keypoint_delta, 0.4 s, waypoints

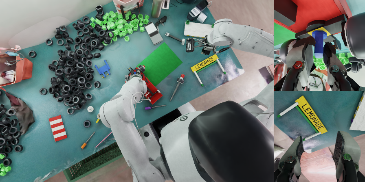R 377 1006 289, 0 100 0, 3 0 100, 50. L -14 1192 166, -4 90 43, -99 1 -12, 12. Camera 1265, 0 100 4, 100 0 0

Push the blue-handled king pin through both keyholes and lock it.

R500500500500500504500500495 L479500501550501503525502485
